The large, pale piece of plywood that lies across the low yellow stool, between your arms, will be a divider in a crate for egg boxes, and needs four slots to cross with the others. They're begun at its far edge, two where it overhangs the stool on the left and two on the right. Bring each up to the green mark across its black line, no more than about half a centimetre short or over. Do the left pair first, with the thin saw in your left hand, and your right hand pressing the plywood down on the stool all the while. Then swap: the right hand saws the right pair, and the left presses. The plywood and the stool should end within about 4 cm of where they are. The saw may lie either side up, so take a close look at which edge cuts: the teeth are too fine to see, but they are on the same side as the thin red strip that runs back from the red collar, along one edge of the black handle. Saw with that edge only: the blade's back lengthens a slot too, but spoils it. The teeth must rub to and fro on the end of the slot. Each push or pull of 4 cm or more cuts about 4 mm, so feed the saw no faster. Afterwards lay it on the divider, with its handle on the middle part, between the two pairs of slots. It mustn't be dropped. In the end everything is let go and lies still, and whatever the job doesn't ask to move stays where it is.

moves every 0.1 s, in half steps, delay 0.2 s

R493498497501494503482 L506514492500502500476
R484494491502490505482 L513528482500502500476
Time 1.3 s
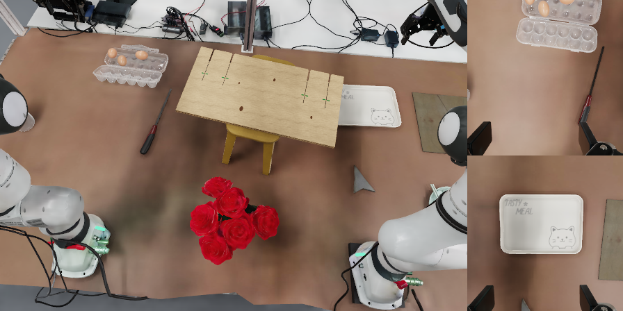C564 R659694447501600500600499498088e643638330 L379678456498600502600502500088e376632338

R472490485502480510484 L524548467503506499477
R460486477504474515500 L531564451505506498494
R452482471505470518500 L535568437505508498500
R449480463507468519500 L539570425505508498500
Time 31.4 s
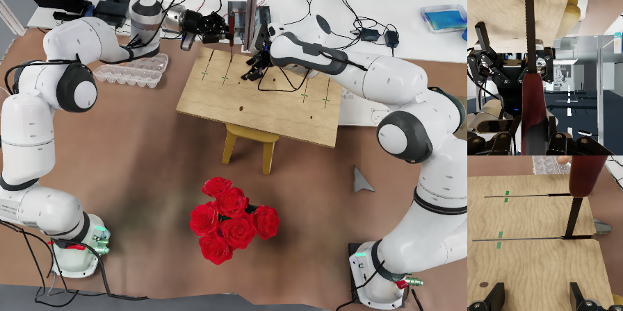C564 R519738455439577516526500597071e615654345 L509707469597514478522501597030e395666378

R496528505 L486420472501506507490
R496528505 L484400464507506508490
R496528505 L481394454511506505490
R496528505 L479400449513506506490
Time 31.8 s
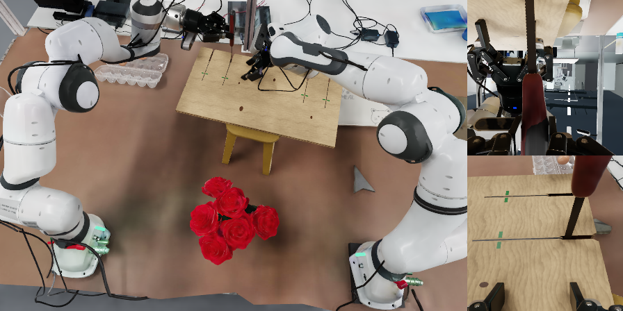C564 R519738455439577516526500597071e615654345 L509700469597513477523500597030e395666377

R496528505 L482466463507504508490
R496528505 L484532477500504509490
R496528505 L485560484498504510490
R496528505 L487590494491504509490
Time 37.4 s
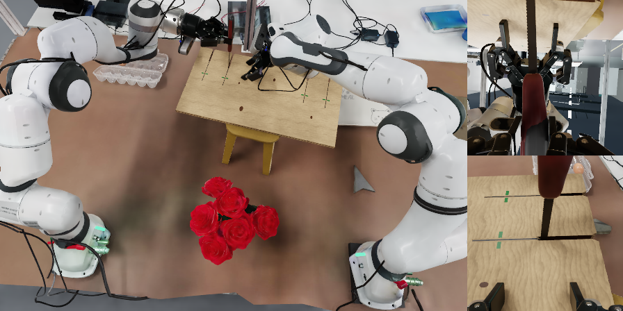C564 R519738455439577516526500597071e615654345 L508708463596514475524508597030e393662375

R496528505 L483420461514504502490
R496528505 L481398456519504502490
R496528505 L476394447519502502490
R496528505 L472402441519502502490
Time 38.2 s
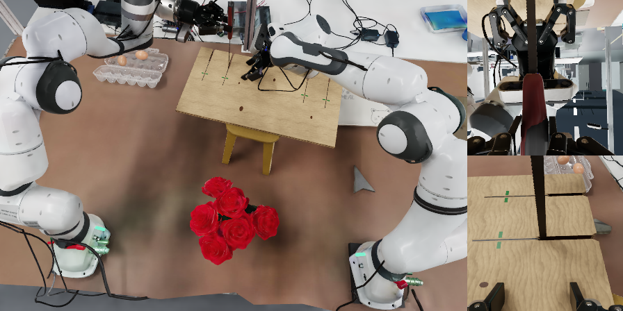C564 R519738455439577516526500597071e615654345 L507689459596515476525497597030e391655370

R496528505 L490596508486502507490
R496528505 L489578504488502508490
R496528505 L490568502490502507490
R496528505 L491556500490502507490
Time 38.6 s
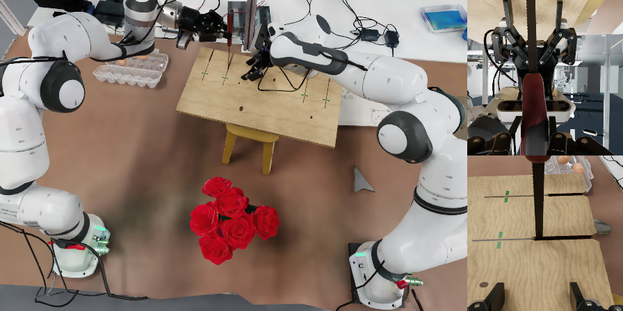C564 R519738455439577516526500597071e615654345 L507700460596515476524504597030e392658372

R496528505 L491548500492502507490
R496528505 L490536498495502506490
R496528505 L489530495495504506490
R496528505 L491526491495504506490
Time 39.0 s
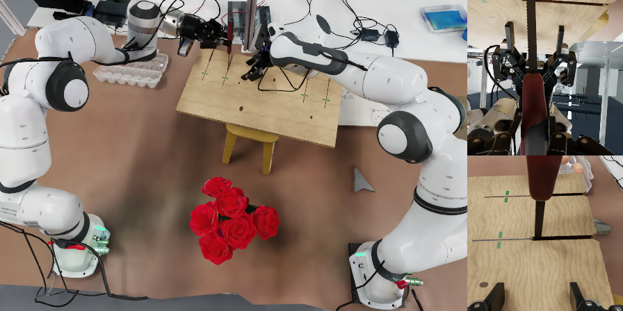C564 R519738455439577516526500597071e615654345 L507707461596514475524508597030e392661375

R496528505 L493520497498504505490
R496528505 L494516504498504505490
R496528505 L494512508498504505490
R496528505 L497508512498504505490
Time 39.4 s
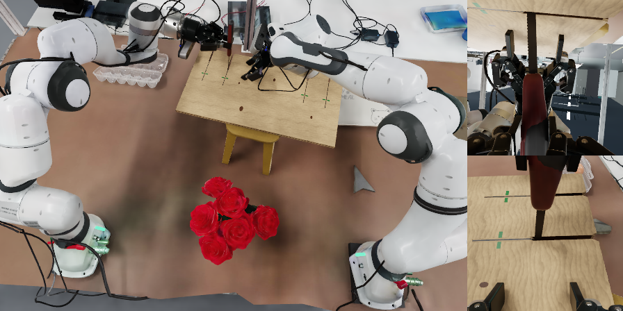C564 R519738455439577516526500597071e615654345 L507709461596514475524509597030e392662376

R496528505 L499508513498504505490
R496528505 L498508508499504506490
R496528505 L497510503498506508490
R496528505 L495510498498506508490
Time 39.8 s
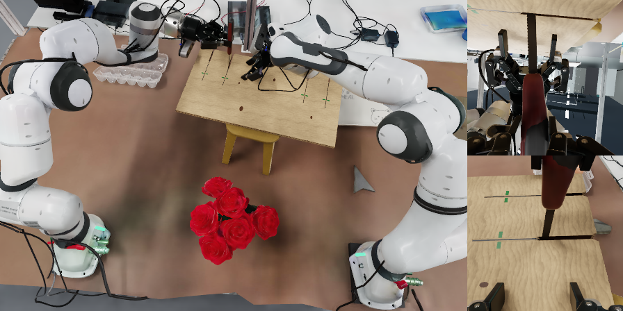C564 R519738455439577516526500597071e615654345 L508709464596513476523509597030e393664377

R496528505 L494510495498506508490
R496528505 L493510492498506508490
R496528505 L493510490498506508490
R496528505 L493508490498506505490
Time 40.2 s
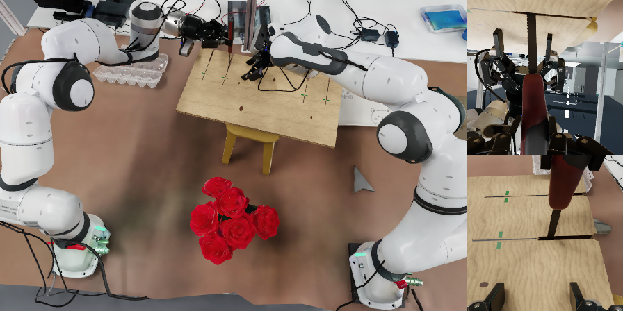C564 R519738455439577516526500597071e615654345 L508709465596514476523509597030e393665378

R496528505 L494506495
R496528505 L493504497
R496528505 L494504499
R496528505 L496502500
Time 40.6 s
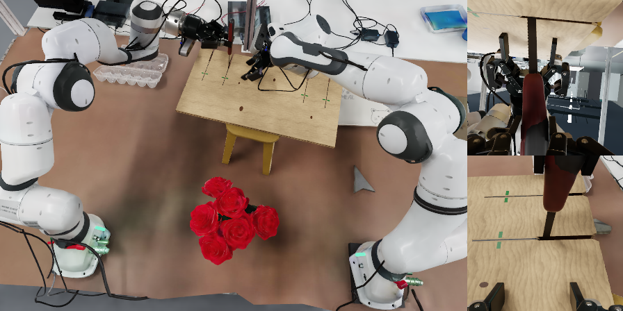C564 R519738455439577516526500597071e615654345 L508710464595516473525510596030e393666378

R496528505
R496528505
R496528505
R496528505 L499502506
R496528505 L501502512
R496528505 L502502519
R496528505 L502502519
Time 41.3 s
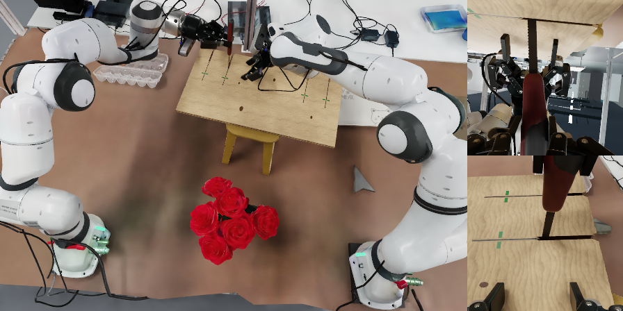C564 R519738455439577516526500597071e615654345 L507710464595516473526511596030e393666378

R496528505 L503500517
R496528505 L506498511
R496528505 L507496508
R496528505 L507494503
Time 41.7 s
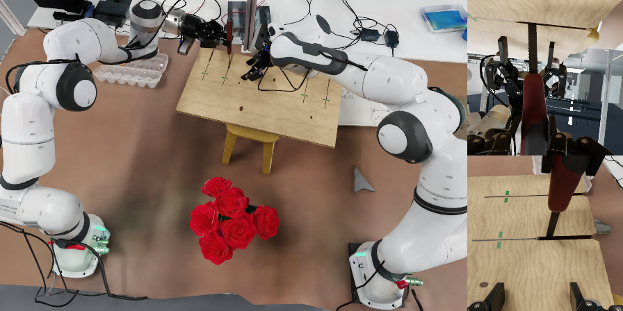C564 R519738455439577516526500597071e615654345 L507711466595517473526511596030e393668379

R496528505 L508494502
R496528505 L508494502
R496528505 L506496501
R496528505 L506498501
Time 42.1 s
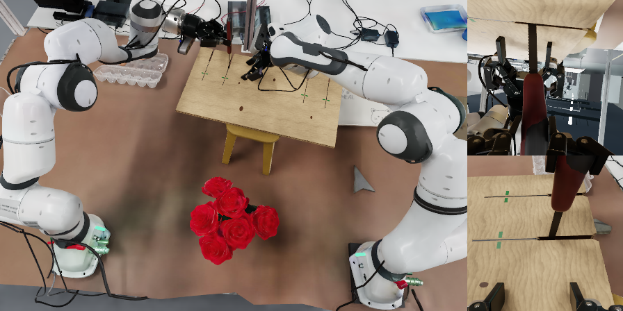C564 R519738455439577516526500597071e615654345 L507710466595517473526511596030e393668379

R496528505 L504500500
R496528505
R496528505
R496528505
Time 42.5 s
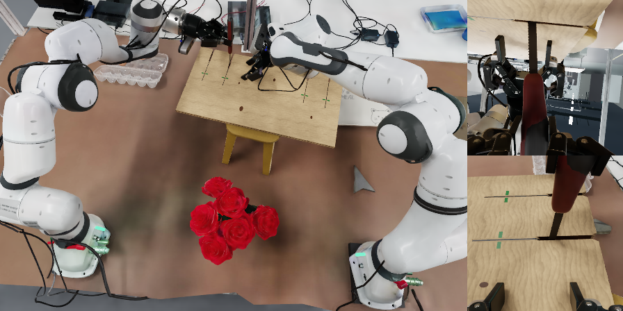C564 R519738455439577516526500597071e615654345 L508710466595516473526511596030e394668379

R496528505
R496528505
R496528505
R496528505
R496528505
R496528505
R496528505 L498498486
R496528505 L494498471
R496528505 L492498465
R496528505 L491498463
R496528505 L489466457505498498490
R496528505 L485434456512498499490
R496528505 L481406454517498497490
R496528505 L480392453519498498490
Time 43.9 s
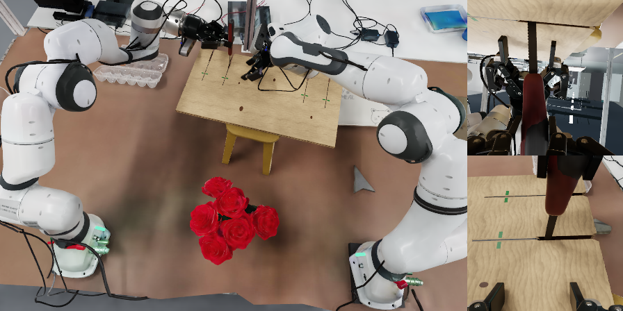C564 R519738455439577516526500597071e615654345 L508709464595516473526509596030e393665377

R496528505 L476392452519498498490
R496528505 L475400449519496498490
R496528505 L479464473509496500490
R496528505 L486524496499496502490
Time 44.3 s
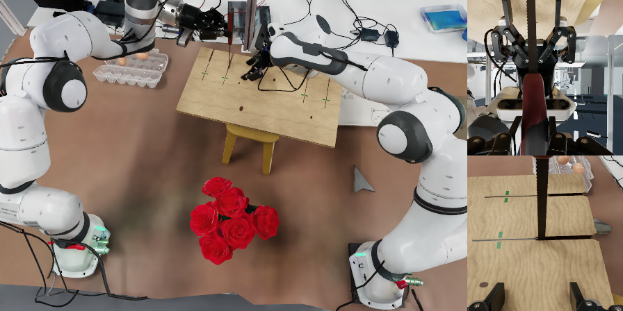C564 R519738455439577516526500597071e615654345 L508691460595516474526499596030e392658372

R496528505 L490554508493498501490
R496528505 L492582514488500503490
R496528505 L493594515486500502490
R496528505 L492570512490500502490
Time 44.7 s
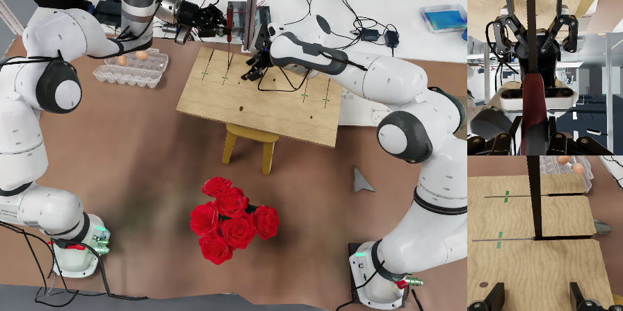C564 R519738455439577516526500597071e615654345 L507694459595517475525501597030e391656371

R496528505 L493572510489500504490
R496528505 L494572508488500503490
R496528505 L494554508492500503490
R496528505 L491504491499500502490
